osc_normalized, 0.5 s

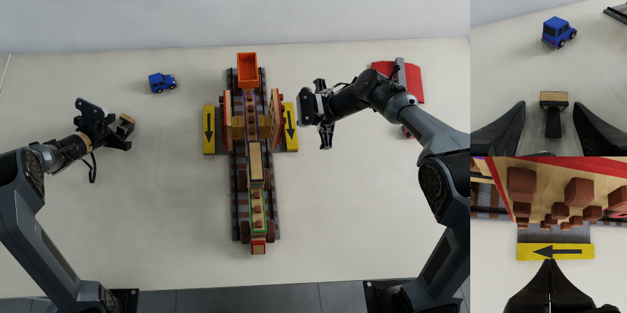R 419 -143 87, 20 46 -87, 97 1 23, 0. L 470 327 26, 72 -41 -56, -50 -87 -1, 57. Camera -25 34 827, 43 -1 -90, -3 -100 0

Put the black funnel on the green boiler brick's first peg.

[0.000, 0.000, 0.000, 0.000, 0.000, 0.000, 1.00, -0.001, -0.015, -0.002, 0.004, -0.011, -0.007, -0.16]
